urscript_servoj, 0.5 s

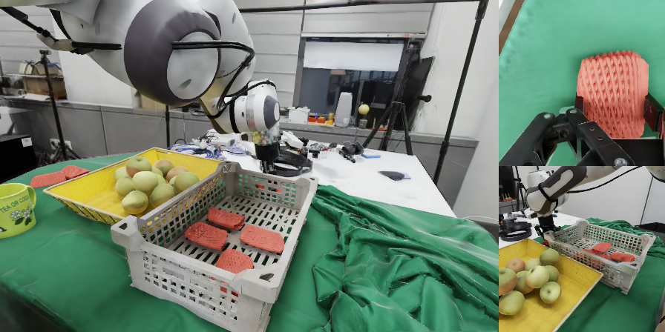R joints -13 79 21 -45 -34 124 -109, 804 -71 11, 9 -15 -98, -87 -49 0, 60. Camera 93 -297 357, 86 38 -34, 42 -91 5
servoj([-0.2226, 1.3703, 0.3721, -0.7925, -0.5994, 2.1582, -1.9066])
rq_move(82)

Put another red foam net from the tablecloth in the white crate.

servoj([-0.3203, 1.0068, 0.3994, -1.1689, -0.5687, 2.1343, -1.7752])
rq_move(196)
